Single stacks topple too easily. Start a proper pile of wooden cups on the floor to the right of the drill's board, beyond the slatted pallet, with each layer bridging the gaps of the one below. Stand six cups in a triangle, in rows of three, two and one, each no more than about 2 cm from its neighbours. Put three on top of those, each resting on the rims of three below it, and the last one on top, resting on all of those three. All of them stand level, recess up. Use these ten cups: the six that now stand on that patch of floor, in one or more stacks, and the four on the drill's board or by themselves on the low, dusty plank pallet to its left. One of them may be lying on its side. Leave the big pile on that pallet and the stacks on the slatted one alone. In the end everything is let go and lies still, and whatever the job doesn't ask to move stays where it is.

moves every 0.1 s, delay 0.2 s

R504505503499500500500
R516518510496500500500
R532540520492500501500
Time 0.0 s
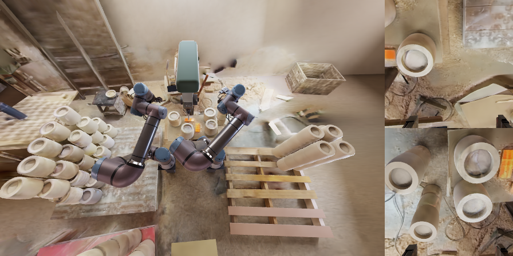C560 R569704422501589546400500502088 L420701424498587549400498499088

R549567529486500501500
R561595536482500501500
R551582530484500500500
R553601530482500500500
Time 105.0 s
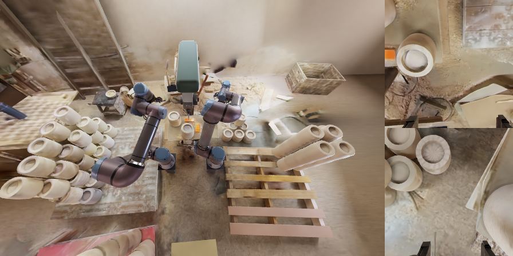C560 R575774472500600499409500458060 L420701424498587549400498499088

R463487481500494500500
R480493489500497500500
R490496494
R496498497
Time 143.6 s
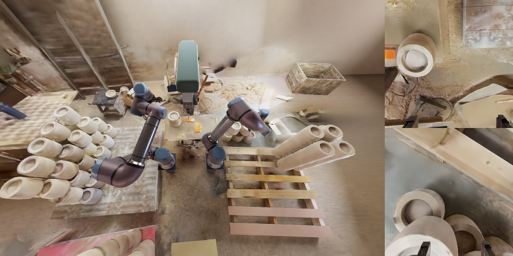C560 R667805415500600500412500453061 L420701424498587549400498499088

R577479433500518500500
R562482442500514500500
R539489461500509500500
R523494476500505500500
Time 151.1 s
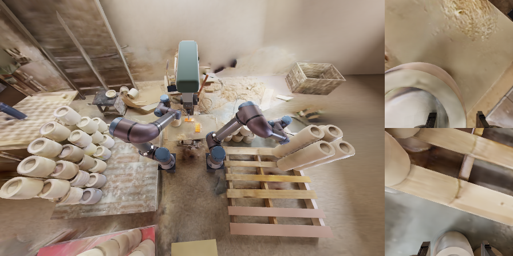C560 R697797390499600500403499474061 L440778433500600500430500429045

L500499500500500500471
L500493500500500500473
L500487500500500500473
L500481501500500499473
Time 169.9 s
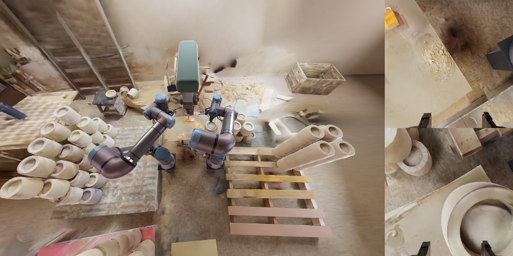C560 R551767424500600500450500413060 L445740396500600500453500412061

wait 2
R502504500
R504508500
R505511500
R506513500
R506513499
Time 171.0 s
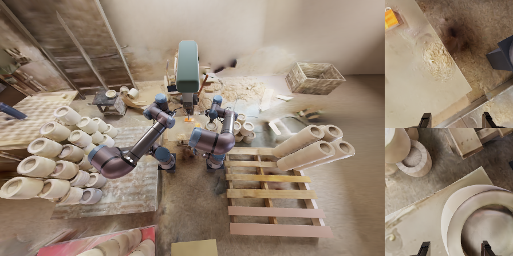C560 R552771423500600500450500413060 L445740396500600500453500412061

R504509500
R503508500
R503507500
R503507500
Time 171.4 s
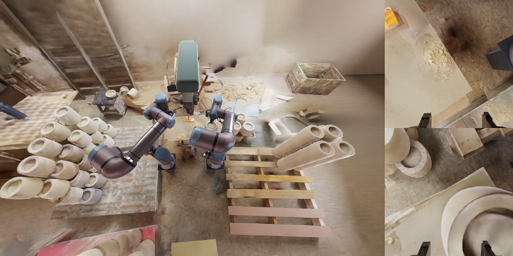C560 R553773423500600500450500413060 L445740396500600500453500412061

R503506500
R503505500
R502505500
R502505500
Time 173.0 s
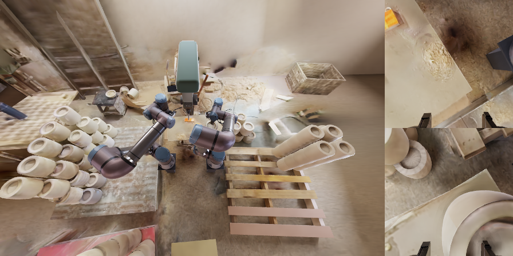C560 R555777422500600500450500413060 L445740396500600500453500412061

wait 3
R500500500500500500460
R500499500500500500460
R500499500500500500460
hold
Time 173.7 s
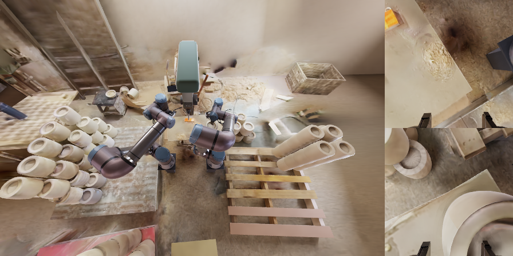C560 R555778422500600500450500413060 L445740396500600500453500412061

R500499500500500500460
R500499500500500500465
R500493500500500500471
R500487500500500500471
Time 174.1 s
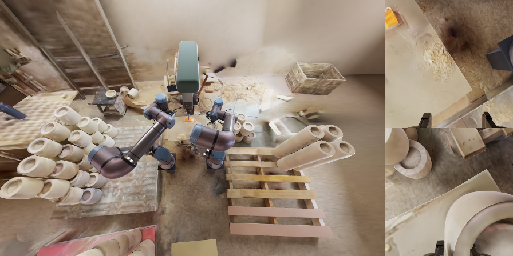C560 R555778422500600500450500413029 L445740396500600500453500412061

R500481501500500500471
R500482501
R500486501
R500491501
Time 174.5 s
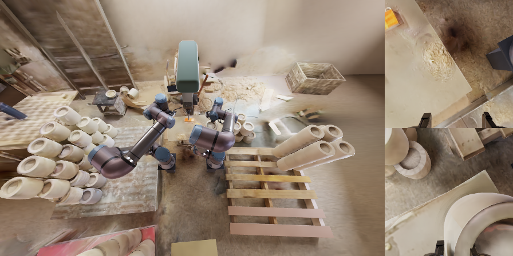C560 R555775422500600499450499413029 L445740396500600500453500412061

R500495501
R500497501
R500498501
hold
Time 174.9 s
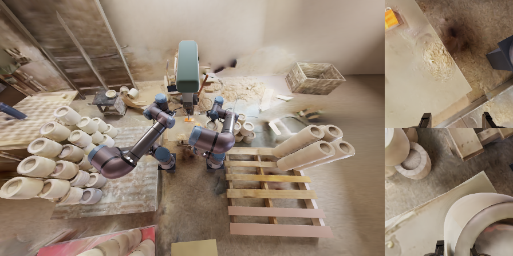C560 R555773422500600499450499413029 L445740396500600500453500412061

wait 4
R507500506500501500490
R524497521500504500490
R553494543500509500490
R589492565500515500490
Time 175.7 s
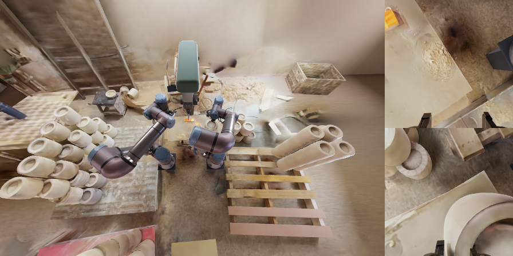C560 R555772423500600500450500413029 L445740396500600500453500412061

R627495582500520500490
R610498568500517500490
R637506570500520500490
R605508548500515500490
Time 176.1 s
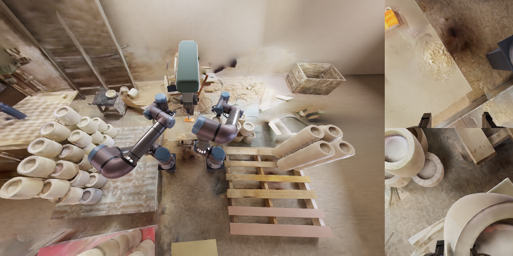C560 R573770436500600500441500419029 L445740396500600500453500412061

R634516549500518500490
R604515534500514500490
R634524533500517500490
R603521522500513500490
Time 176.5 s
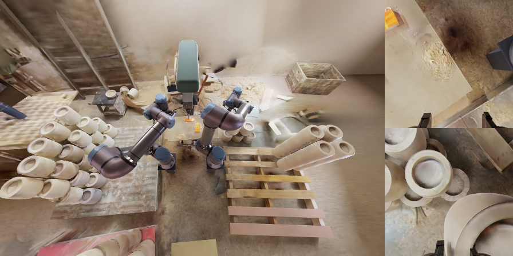C560 R602772450500600500430500429029 L445740396500600500453500412061

R627530518500516500490
R597525511500512500490
R611531506500514500490
R610534500500513500490
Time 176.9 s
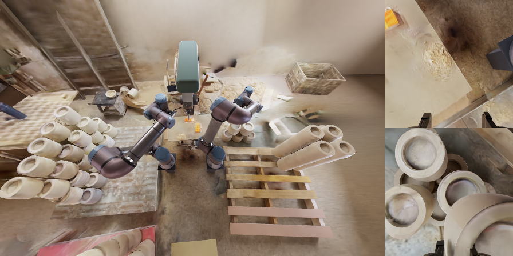C560 R629777457500600500422500438029 L445740396500600500453500412061

R596531497500512500490
R570524496500508500490
R544516496500505501490
R523509497
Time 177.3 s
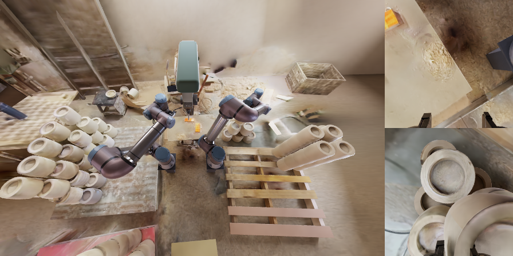C560 R654784458500600500415500447029 L445740396500600500453500412061

R511505498
R505503499
R502502499
R501502499
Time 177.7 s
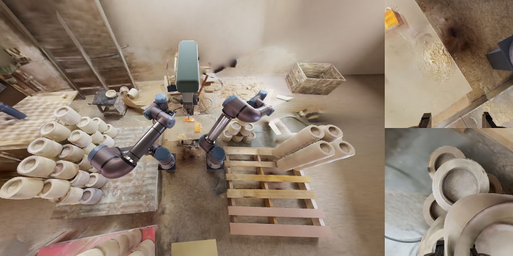C560 R662787457500600500414500449029 L445740396500600500453500412061

hold
hold
hold
hold
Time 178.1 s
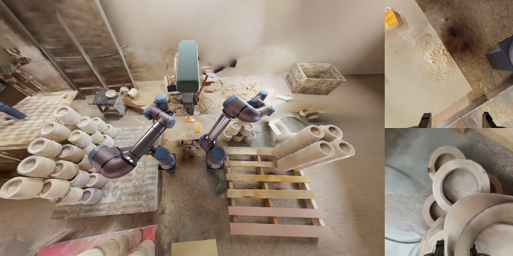C560 R663787457499600500414500449029 L445740396500600500453500412061

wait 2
R499501500
R500502500
R500503500
R500504500
R500504500
R501505499
R501505499
R501505499
R501505499
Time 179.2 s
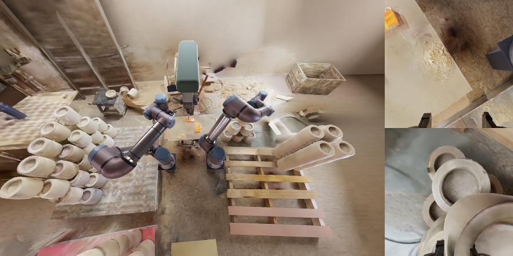C560 R663788457500600500414500449029 L445740396500600500453500412061

R501504499
R501503499
R501502500
hold
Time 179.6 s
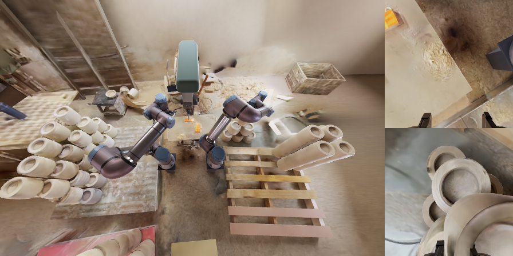C560 R663789457500600500414500449029 L445740396500600500453500412061

hold
hold
hold
R501499500500500499532
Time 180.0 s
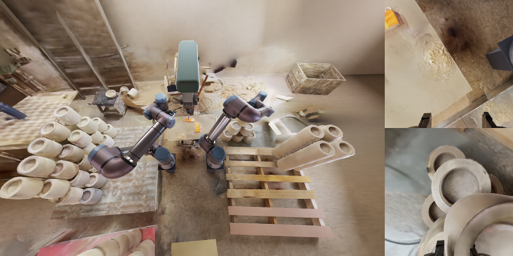C560 R663790457499600500414500449029 L445740396500600500453500412061

R501499500500500499532
R500499500500500499532
R500499500500500500532
R499493500500500500530
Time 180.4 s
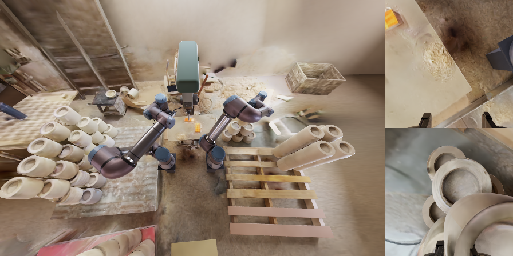C560 R663790457500600500414500449029 L445740396500600500453500412061

R498487500500500500513
R498482500
R499477500
R499476500
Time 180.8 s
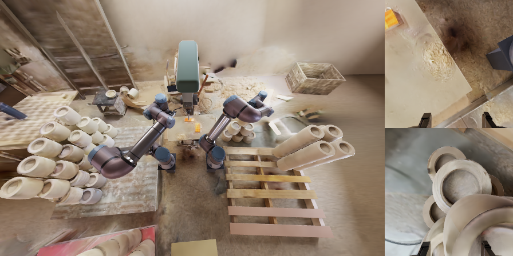C560 R663789456500600500414500449060 L445740396500600500453500412061

R500479500
R500485500
R500490500
R500495500
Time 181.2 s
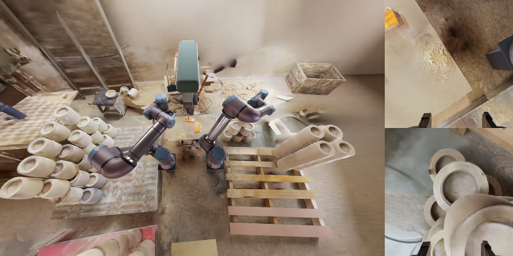C560 R663783456500600500414500449060 L445740396500600500453500412061

R500497500
hold
hold
hold
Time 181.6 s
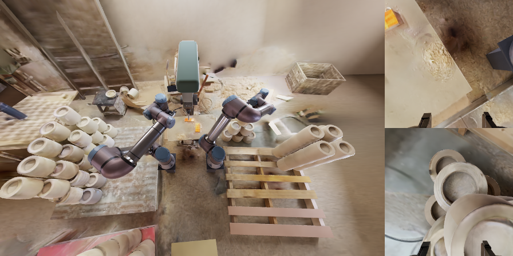C560 R663782457500600500414500449060 L445740396500600500453500412061

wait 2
R501491501
R503465503
R504432503
R502402502
R499389499
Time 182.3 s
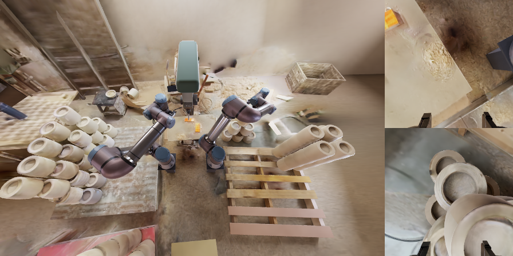C560 R663779457500600500414500449060 L445740396500600500453500412061

R496400497
R496427497
R496455497
R498476499
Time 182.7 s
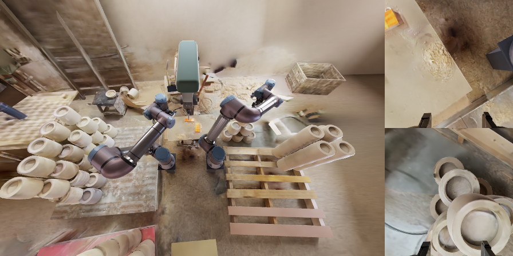C560 R664755457500600500414500449060 L445740396500600500453500412061

R499488499
R499494500
R499497500
hold
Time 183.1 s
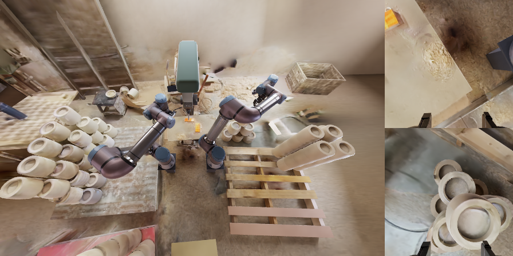C560 R663747457500600500414500449060 L445740396500600500453500412061

hold
hold
hold
hold
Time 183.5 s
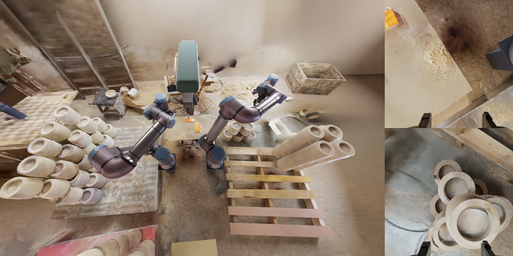C560 R663746456500600500414500449060 L445740396500600500453500412061

hold
hold
hold
hold
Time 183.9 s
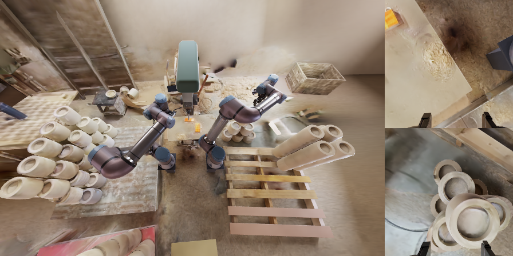C560 R663746457500600500414500449060 L445740396500600500453500412061

hold
hold
hold
hold
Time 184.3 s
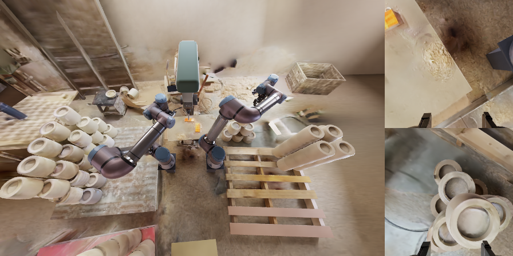C560 R663746457500600500414500449060 L445740396500600500453500412061

hold
hold
